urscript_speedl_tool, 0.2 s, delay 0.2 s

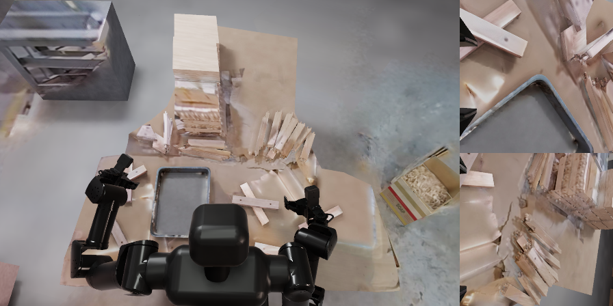R 302 1168 444, -23 56 80, 96 1 27, 107. L -450 1233 528, 23 89 41, 81 6 -58, 68. Camera 1428, 1 88 48, 100 -1 0

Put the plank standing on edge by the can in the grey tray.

speedl(in_tool([0.000, 0.000, 0.000, 0.00, 0.00, 0.00]), a=5) # right
rq_move(0) # right
speedl(in_tool([-0.034, -0.124, 0.064, -0.05, -0.49, 0.38]), a=5) # left
rq_move(99) # left
